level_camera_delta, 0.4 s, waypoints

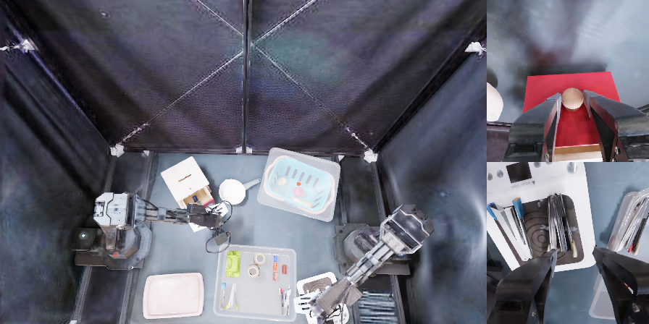R 254 1155 19, 5 100 1, -100 5 -6, 38. L -148 1194 351, -25 90 36, -84 -1 -55, 24. Camera 1250, 1 90 44, 100 -1 0

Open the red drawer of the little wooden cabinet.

R528509497499496505502 L518499476499501499476
